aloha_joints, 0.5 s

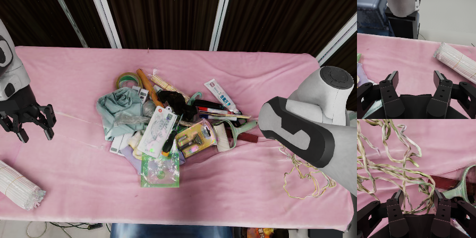R joints 1 16 -8 -129 2 143 123, 530 -319 112, -3 -2 -100, -7 100 -1, 50. L joints 13 12 6 -113 3 90 142, 407 409 233, -56 -12 -82, -20 98 0, 59. Camera 252 5 859, 36 2 -93, 8 -100 1
[0.230, 0.208, 0.110, -1.975, 0.054, 1.579, 2.479, 0.70, 0.012, 0.272, -0.133, -2.254, 0.030, 2.498, 2.148, 0.58]

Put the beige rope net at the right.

[0.230, 0.209, 0.110, -1.975, 0.054, 1.579, 2.479, 0.70, -0.082, 0.237, -0.179, -2.351, 0.073, 2.584, 2.024, 0.12]
